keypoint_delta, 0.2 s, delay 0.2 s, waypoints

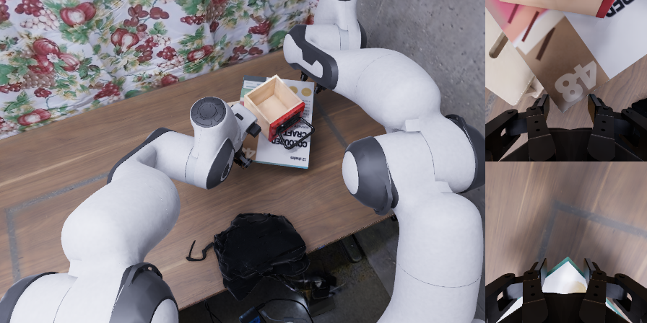R 206 867 764, -4 100 7, 66 8 -75, 45. L -21 893 523, 14 96 25, 73 8 -68, 47. Camera 1043, 0 87 49, 100 0 0

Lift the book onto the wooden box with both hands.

R408488506513503465467498518 L445476508491489543543494496
